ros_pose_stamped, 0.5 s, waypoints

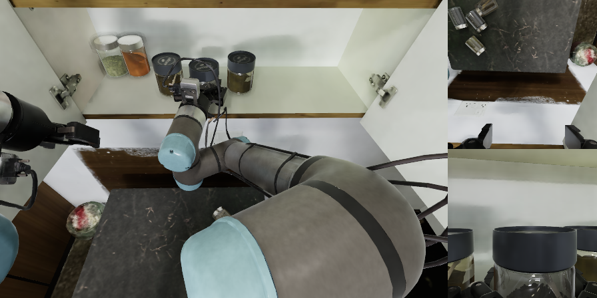R 654 39 759, 98 -17 -3, -17 -99 0, 85. L 375 299 785, 50 0 -87, -1 100 -1, 87. Camera 77 -2 1115, 65 -2 -76, -2 -100 1
right_pose: {position: {x: 0.6538, y: 0.0391, z: 0.7591}, orientation: {x: 0.713, y: -0.063, z: 0.695, w: 0.058}}
right_gripper: {position: 0.0849}
left_pose: {position: {x: 0.3749, y: 0.2993, z: 0.7847}, orientation: {x: -0.004, y: 0.966, z: -0.002, w: 0.257}}
left_gripper: {position: 0.0870}

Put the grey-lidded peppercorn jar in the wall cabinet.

right_pose: {position: {x: 0.6563, y: 0.0396, z: 0.7538}, orientation: {x: 0.713, y: -0.063, z: 0.696, w: 0.058}}
right_gripper: {position: 0.0596}
left_gripper: {position: 0.0876}
